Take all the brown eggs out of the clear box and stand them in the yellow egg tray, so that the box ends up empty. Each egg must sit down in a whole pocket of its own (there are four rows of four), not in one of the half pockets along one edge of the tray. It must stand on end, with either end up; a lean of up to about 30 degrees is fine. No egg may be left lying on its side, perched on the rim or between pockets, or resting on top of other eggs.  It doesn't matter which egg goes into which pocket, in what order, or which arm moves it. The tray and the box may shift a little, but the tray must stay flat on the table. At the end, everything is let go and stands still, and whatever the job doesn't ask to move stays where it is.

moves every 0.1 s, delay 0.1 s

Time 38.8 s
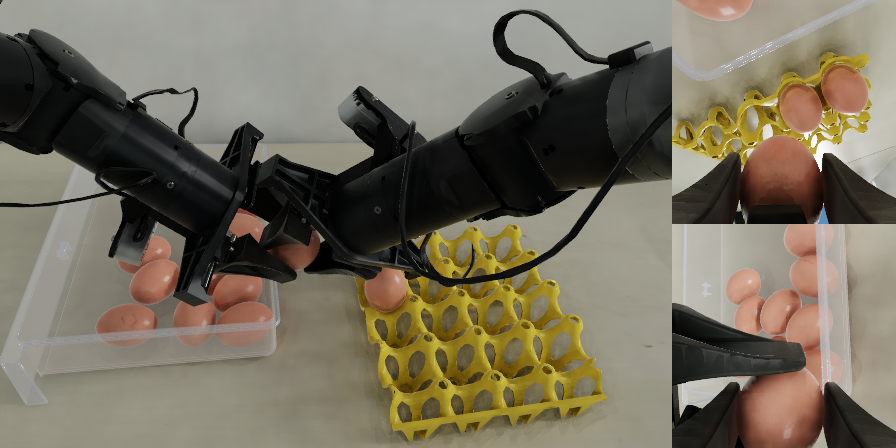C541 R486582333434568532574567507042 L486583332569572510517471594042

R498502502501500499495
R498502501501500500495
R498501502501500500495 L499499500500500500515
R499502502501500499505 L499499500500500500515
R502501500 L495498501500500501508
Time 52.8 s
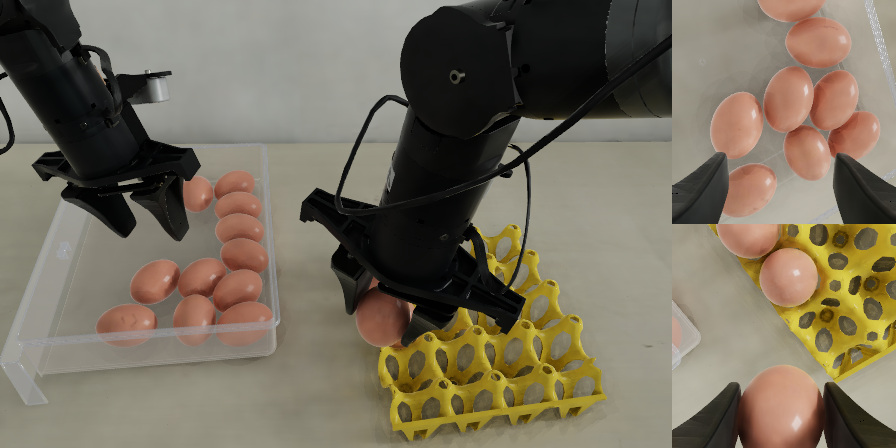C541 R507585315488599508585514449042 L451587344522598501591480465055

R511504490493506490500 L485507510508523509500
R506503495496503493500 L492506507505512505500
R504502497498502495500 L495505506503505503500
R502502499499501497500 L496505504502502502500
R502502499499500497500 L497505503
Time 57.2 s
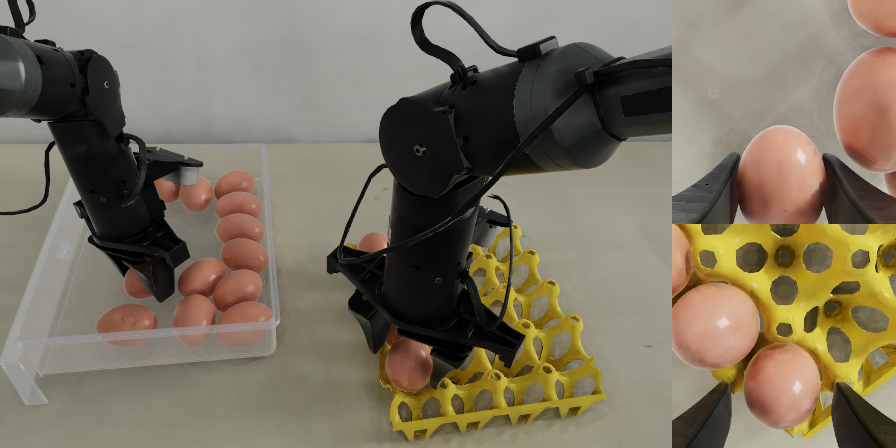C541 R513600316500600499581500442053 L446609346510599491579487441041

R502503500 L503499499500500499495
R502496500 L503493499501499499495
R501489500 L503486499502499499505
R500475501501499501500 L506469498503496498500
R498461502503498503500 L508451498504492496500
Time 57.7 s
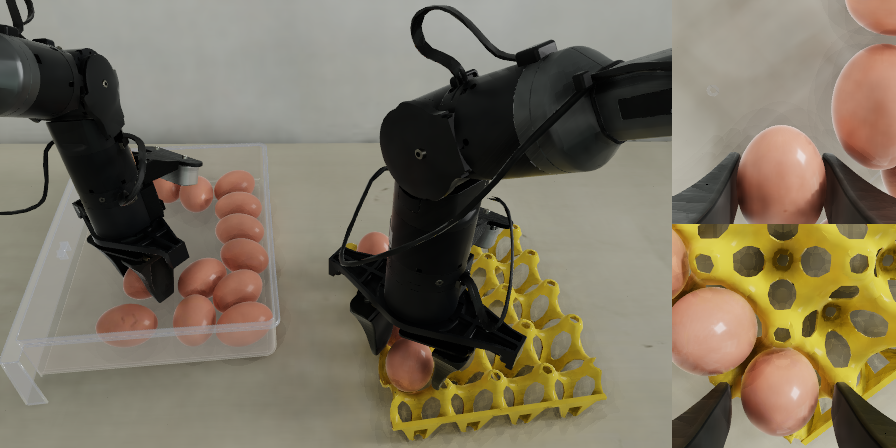C541 R514601317500600499582499442053 L446608346510599492580487441041

R493459505507494507500 L518446494502480492500
R488464508510491510500 L526449488498469488500
R483471510513488514508 L535463484490458483500
R480475511515486517508 L541476480484452480500
R477477513517484519500 L544483479477449479500
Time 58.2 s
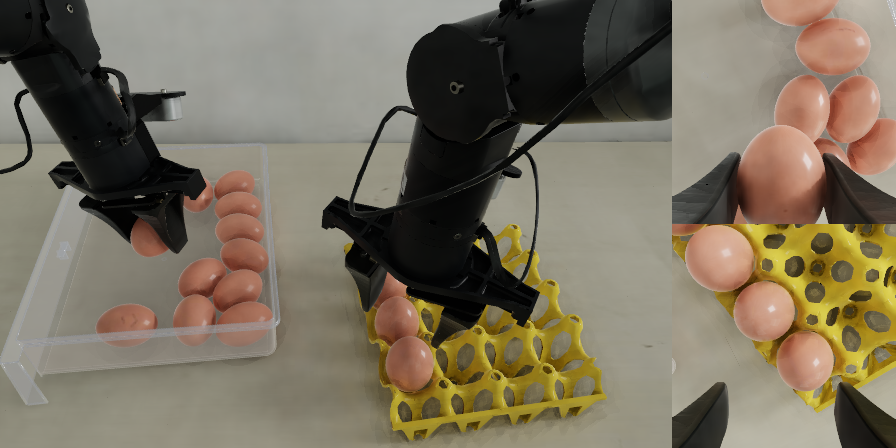C541 R511589319492599508586511450056 L452592346521598499592480465041

R476476514518484520500 L546485479473448478500
R476475514518484520500 L547484480469449478500
R476474514519484520500 L547483480467451478500
R477474514519484520500 L546482481468452478500
R477473514519484520500 L546482482470452479500
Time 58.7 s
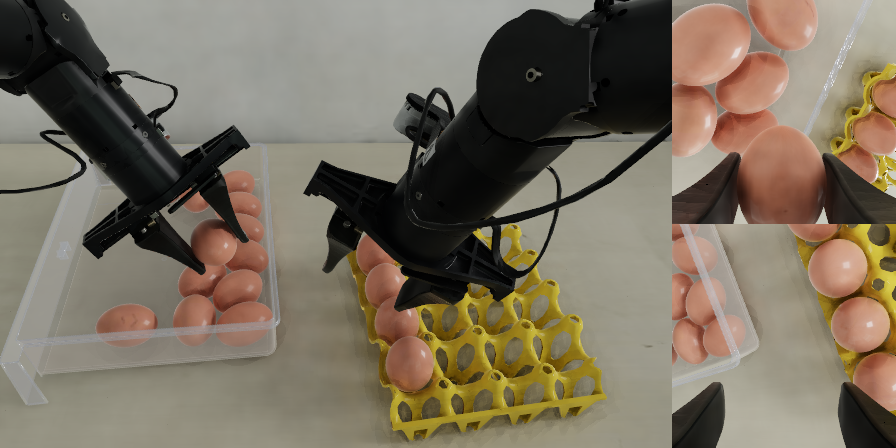C541 R502581324460588524587545479060 L471588338554584492575457551041

R479475513518486518500 L542482486475455481500
R481476512517487516500 L537483491479458483500
R487480509512491512500 L527485495486469488500
R491483507509495508500 L518487497490479491500
R495489504505498505500 L510490500495489495500
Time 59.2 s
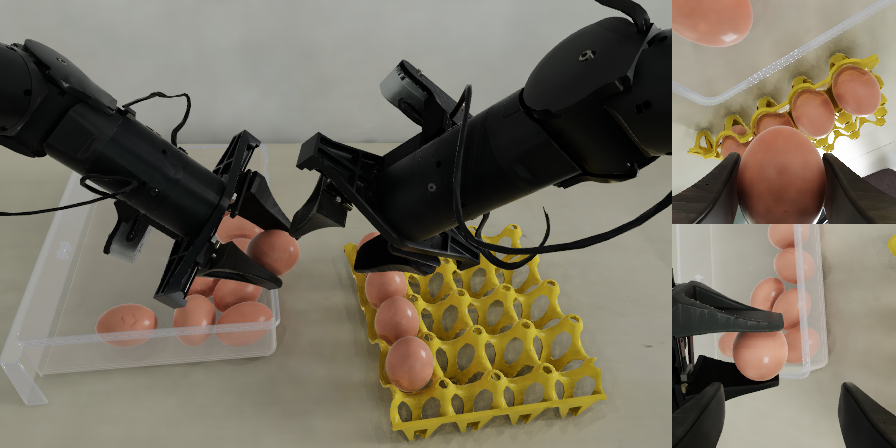C541 R495575328438573530577564505060 L484586332571570503528468591041

R497493502502499503500 L506491500498494497500
R498494502 L504492500500497498500
R498494501 L503492499
R498494501 L503492499
R498494501 L503492499
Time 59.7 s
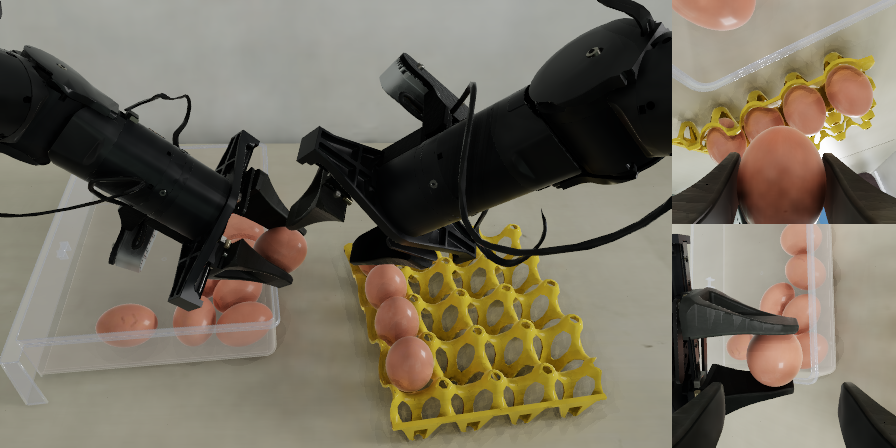C541 R494574329436570531575566508060 L486585333572569507518471594041

R498494501 L503492499
R498494501 L503492499
R498494501 L503494499
R498495500 L503495499
R498495500 L503496499
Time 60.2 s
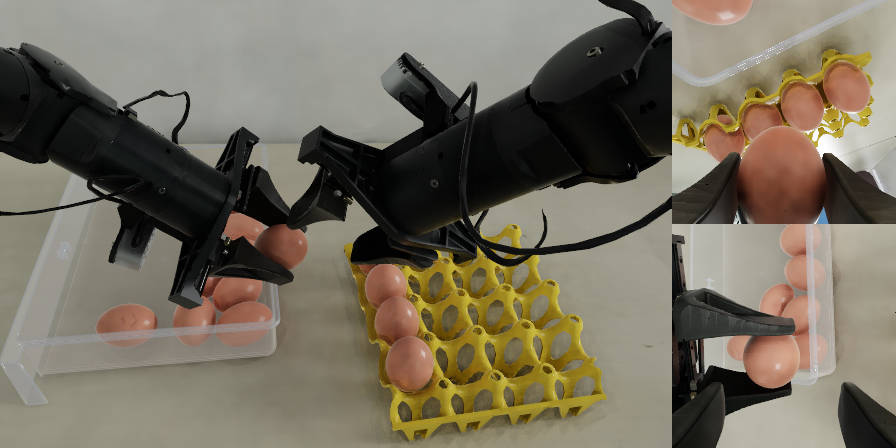C541 R494574329435570531575566508060 L486584333573568508518470594041

R498495500 L502496499
R498496500 L502496499
R498496500 L502496499
R498496500 L502496499
R498496500 L502496499
R498496500 L502496500
R498496500 L501497500
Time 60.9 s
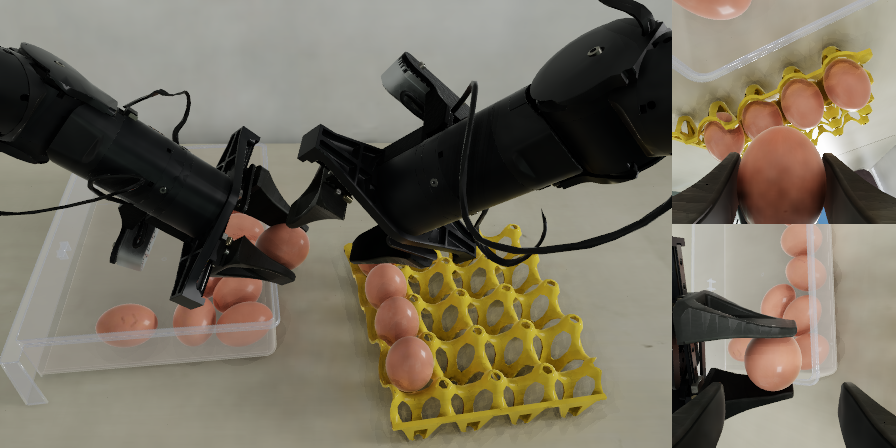C541 R494574329435569531575566508060 L486584332573568508517470594041

R498496500
R498496500
R499497500
R499498500
R499498500
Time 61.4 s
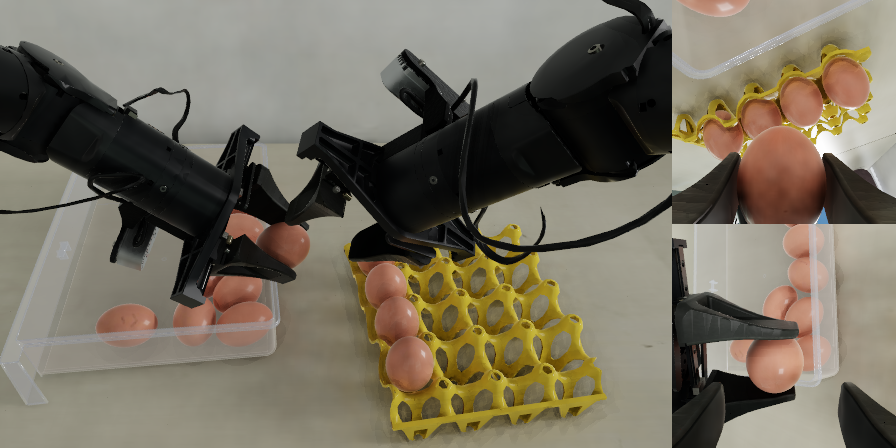C541 R494573329435569532574566508060 L486583332573568508517470594041

R499498500
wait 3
R494504502
R488509504
R481516506
R478524508
R480524510
R484522511
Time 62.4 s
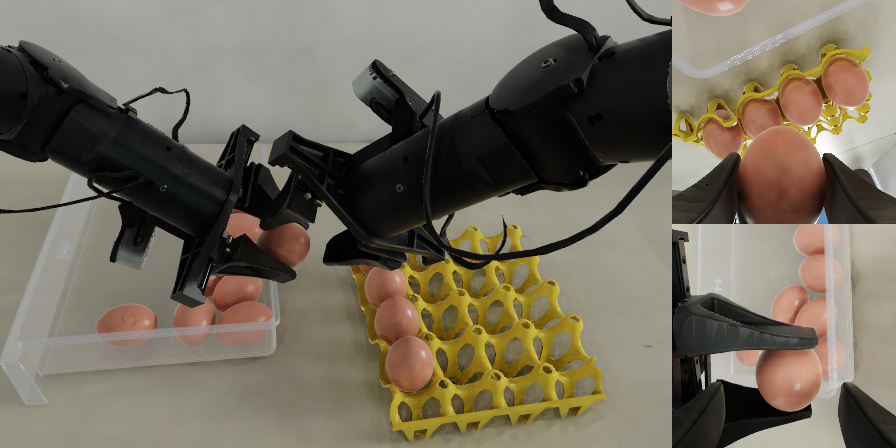C541 R488576331434568531573567509060 L486583332573568508517470594041

R488517509
R492514507
R496510505500501499495
R499508503500501499495
R500506502500501499490
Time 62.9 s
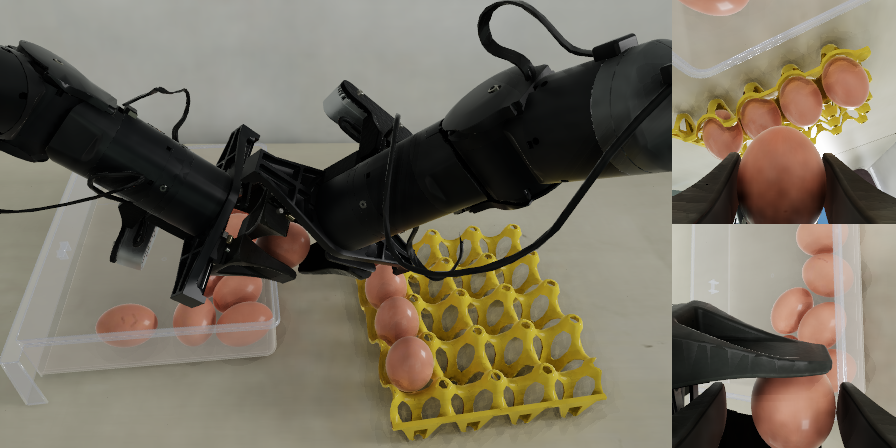C541 R483581333434568531573567509057 L486583332573568508517470594041

R501506502500501499490
R500506502500501499490
R500505501500501499490
R500505501500501499490 L501501499
R500504501500501500490 L502501498
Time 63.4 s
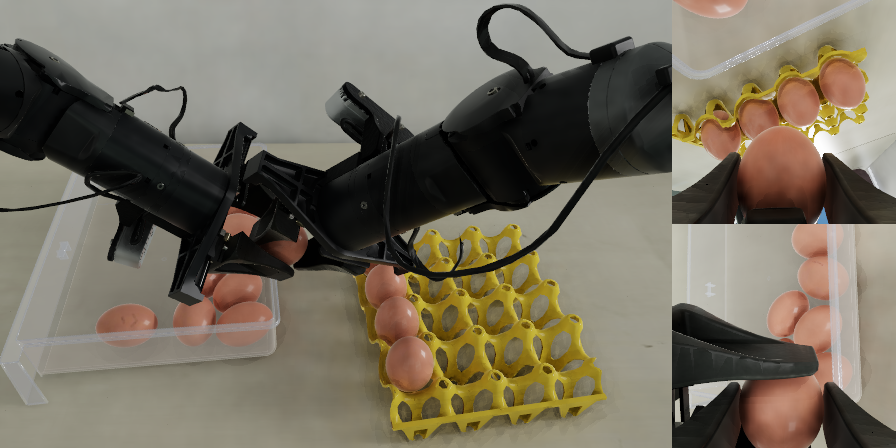C541 R483581333434568531574567508042 L486583333573568509516470594041

R500504501500501500495 L502501498
R500504501500501499495 L502501498
R500504500500501499495 L501500498499501500515
R500504501500501500505 L501500498499501500515
R504503500 L496499500499501500509
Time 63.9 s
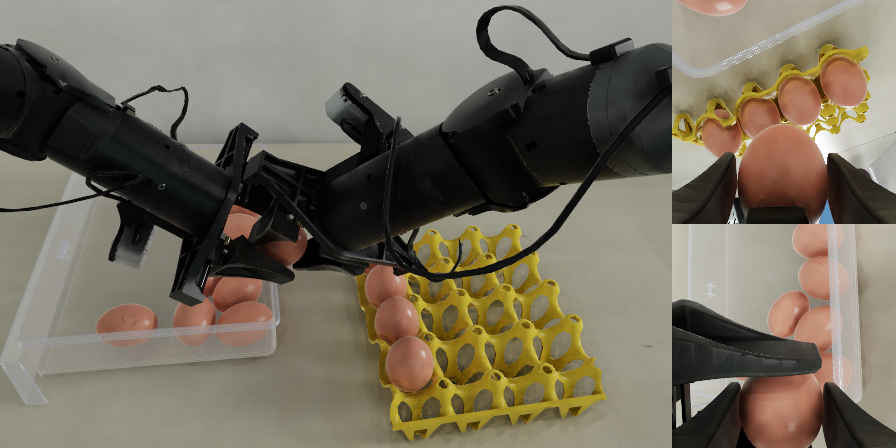C541 R483581333434568531573567508042 L486583333573568509516470594047

R508502499 L490499503
R519502497499502497500 L477498505500498502500
R530500496498503496500 L466498507500497504500
R539502505492510491500 L451502507496492514500
R531505506492509491500 L462505504496492513500
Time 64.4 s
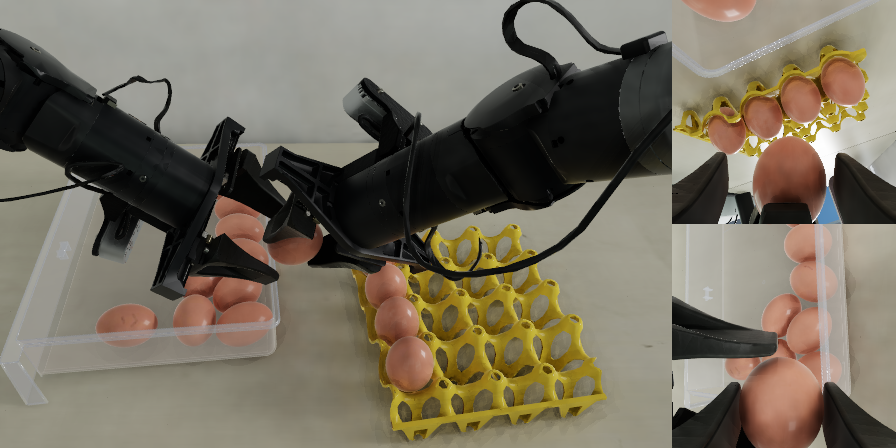C541 R487580333435568533574567507042 L483581332574567507517471594056

R534508512488515488500 L456508503493488520500
R539509521484519483500 L444512504490482530500
R534507521486519484500 L453510505492484525500
R543513527481524479500 L445513506490480532500
R545517528479526476500 L442514504489480534500
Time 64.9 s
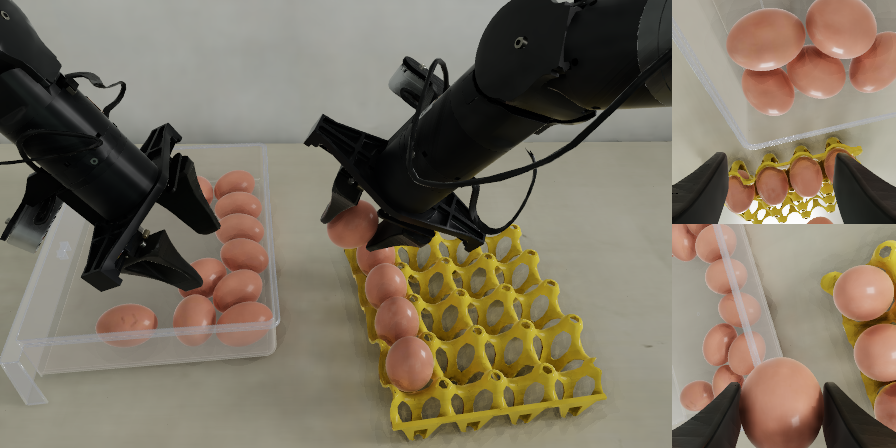C541 R501581340457585531584550479042 L464584332547588508506488599056

R550518530477529474500 L436515503487477539500
R542516522482523479500 L448515502489482531500
R531513513487516485500 L463513501492487521500
R519509505493509491500 L478509501496494511500
R511507502496505495500 L487506501498497506500
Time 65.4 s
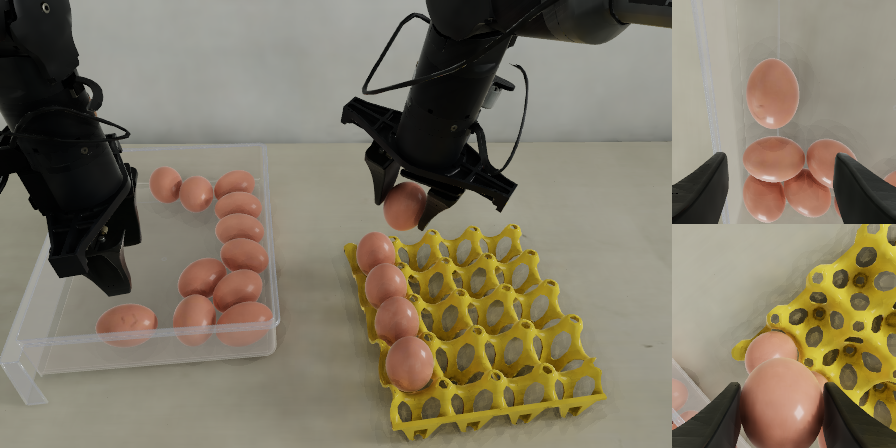C541 R514585350488598517582519446042 L447587332509600500485501599056

R507506501498502497500 L492504502499499503500
R506506501 L493504502
R506506501 L494505502
R506506501 L494505502
R505506501 L493505502
R505506501 L494505502
R505506501 L494505502
R505506501 L494505502
R505506501 L493505502
R505506501 L494505502
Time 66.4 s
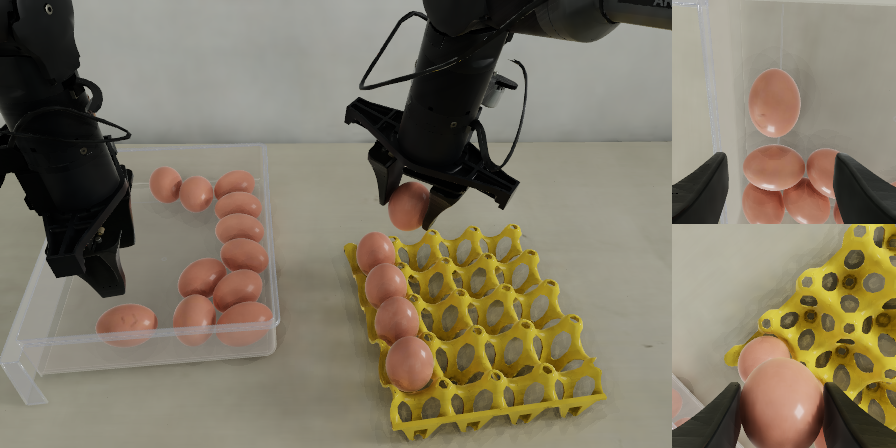C541 R515585350490598516581517444042 L446587332507600499483502599056

R505505501 L494504502
R504502501 L495503502
R502501501 L495503502
L495503502
L495503502
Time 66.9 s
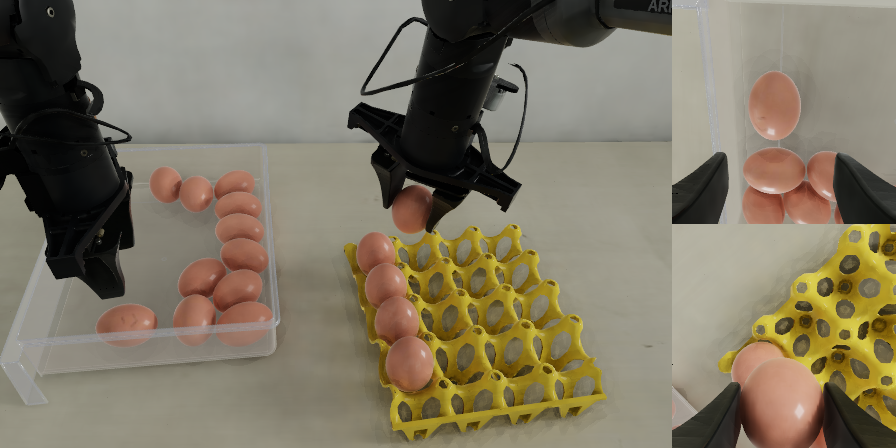C541 R516586350492598515581516444042 L446588332507600499483502599056

L495503502
L496502502
L497501502
L498500502
L499500502
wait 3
R501500500 L498502500499500501500
R501501501 L497505499498501501500
R503504503499500499500 L497511498496502501500
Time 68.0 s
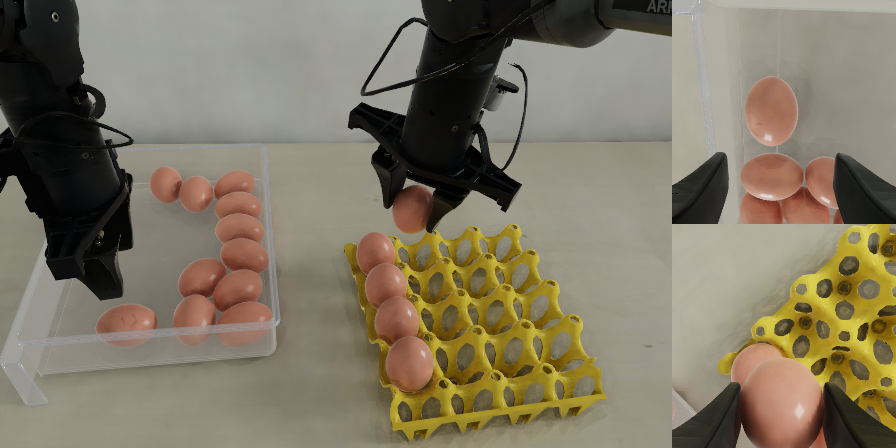C541 R516586350492598515581515444042 L445589332505600498484502599056

R505507505498500499500 L496516496494503501500
R506509506497500499500 L497519497494503502500
R507510506497500499500 L498520497494503501500
R506512505497500499500 L499517498495502501500
R505513504 L500515499496502501500
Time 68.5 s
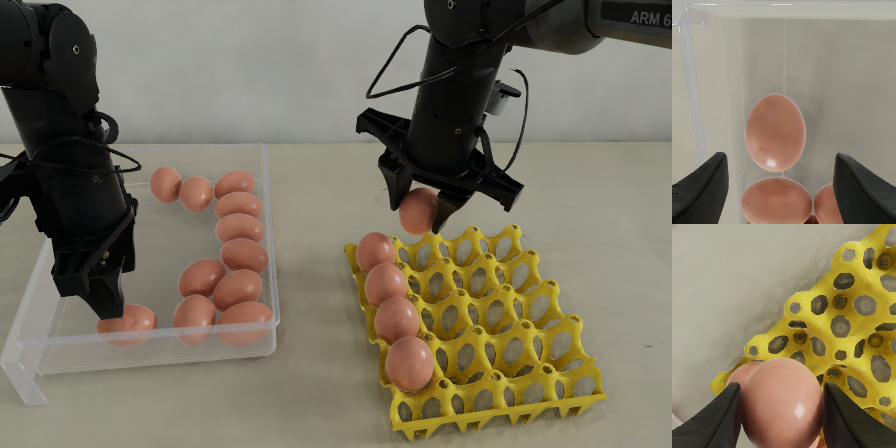C541 R519589353494599513580513442042 L444596331503600491485509598056

R502513503498499499500 L500511499497501500500
R500513502498499499500 L500508499
R499513500497499499500 L501506499
R499513500497499499500 L501506499
R499511499 L501509499
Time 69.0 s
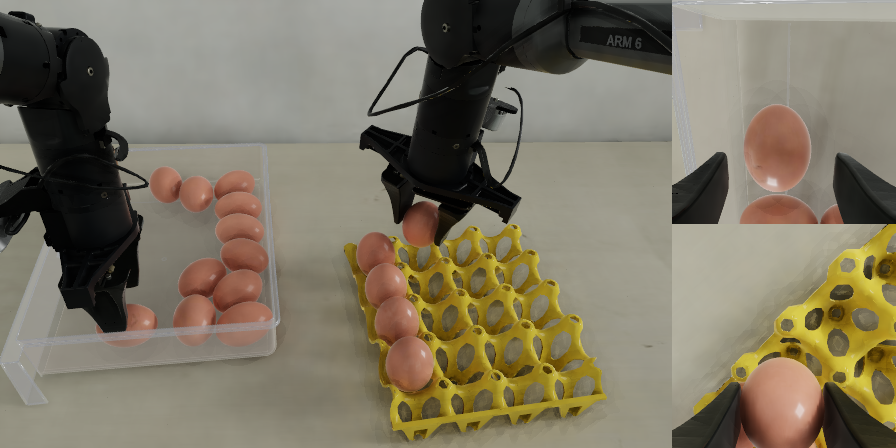C541 R520595354496599510580509441042 L444600331502599487485513598056

R499510499 L501511498
R499509499498499500500 L501515497
R499509499 L501518497
R499507499 L501519498
R499505500 L501518498
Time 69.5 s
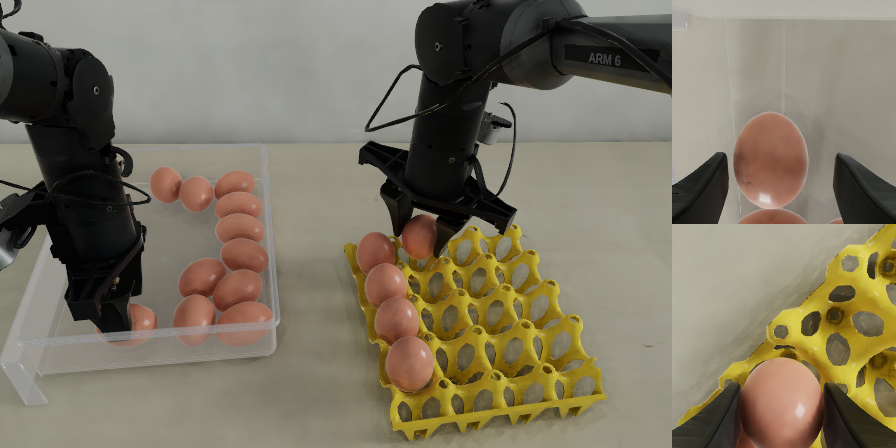C541 R520599354497600507580507441042 L444604331502599488485512598056

R498503500 L501514498
R498504499 L501511497
R498503499500499500514 L501507497499501500495
R498503499500499500511 L501504497499501500495
R498503499500499500506 L501503497499501500490
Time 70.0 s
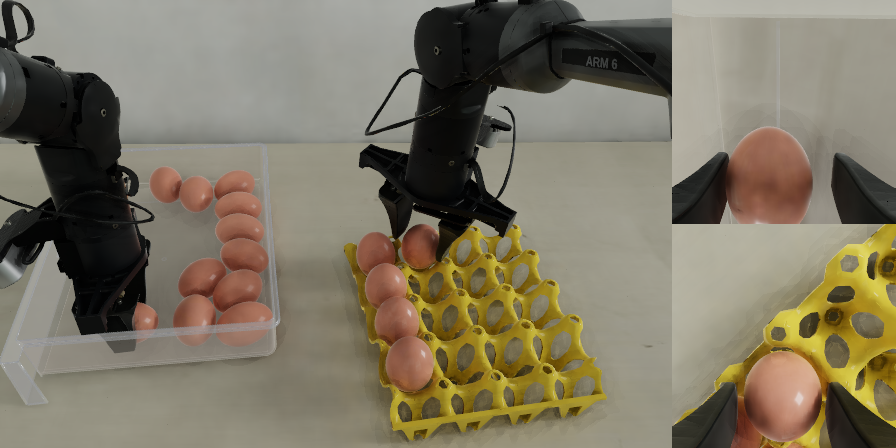C541 R520600354497600506580506441050 L444608331502599488485512598053

R498503499 L501502497499501499490
R498503499 L501502498499501499490
R498502499 L502502498499501500490
R498502499 L501501498499501500490
R498502499 L501501498499501500495
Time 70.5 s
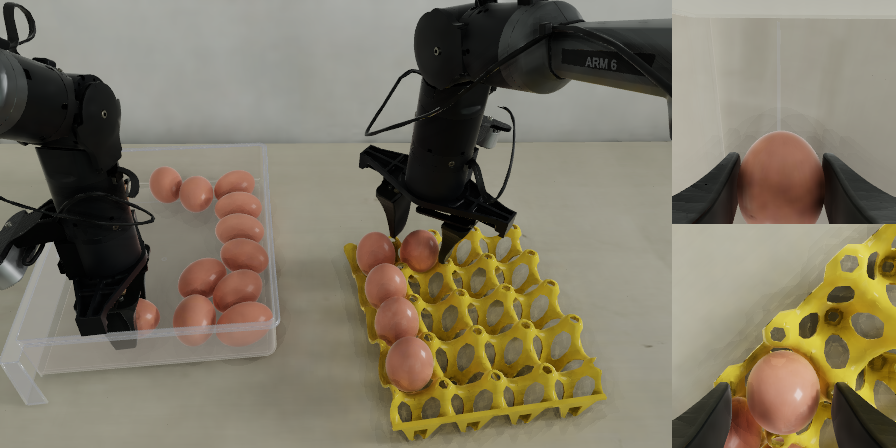C541 R520600354497600506580506441053 L444609331502599488485513598042

R498502499 L501502498499501499495
R498496499501499501500 L501495497500501499495
R498490499502499501500 L502489497501501499505
R495476497506497504500 L502472497503501499500
R493462494510496506500 L503455497505501498500
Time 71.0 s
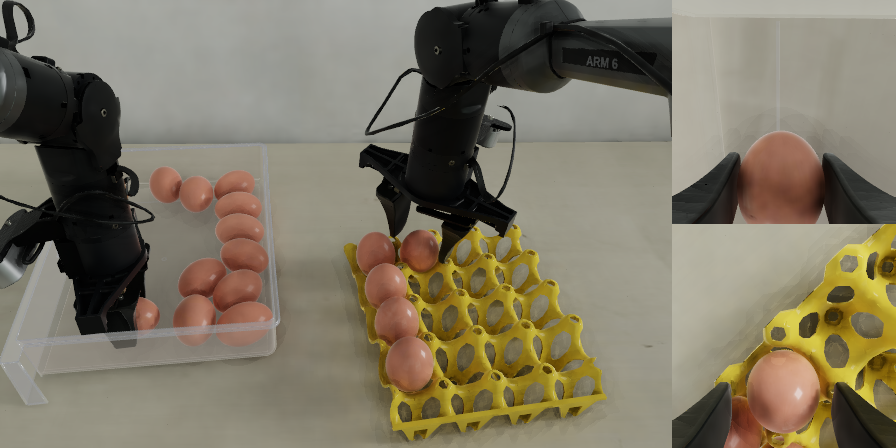C541 R520599354497600507580507441053 L444607331502599488485512598042

R483460487514490511500 L514450496508504492500
R472463480516485515500 L526452496509507486500
R461469471519479520508 L547464497512513475500
R454471465520475522508 L562474496513517468500
R452471464522474524500 L574480497515520462500
